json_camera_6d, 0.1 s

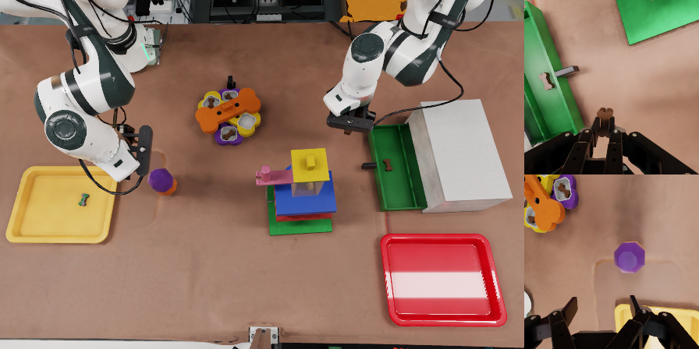R -370 -52 919, -5 9 99, -6 99 -10, 79. L 278 -154 1024, 12 35 93, -96 -20 20, 18. Camera 1039, -2 -35 -93
{"right": {"position": [-0.370, -0.052, 0.919], "rotation": [0.997, 0.066, 0.045, -0.061, 0.993, -0.096], "gripper": 0.079}, "left": {"position": [0.278, -0.154, 1.024], "rotation": [-0.260, 0.913, -0.313, -0.958, -0.204, 0.201], "gripper": 0.018}}

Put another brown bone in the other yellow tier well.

{"right": {"position": [-0.363, -0.042, 0.917], "rotation": [0.998, 0.051, 0.022, -0.048, 0.995, -0.090], "gripper": 0.080}, "left": {"position": [0.182, -0.179, 1.027], "rotation": [-0.167, 0.943, -0.288, -0.982, -0.132, 0.138], "gripper": 0.017}}
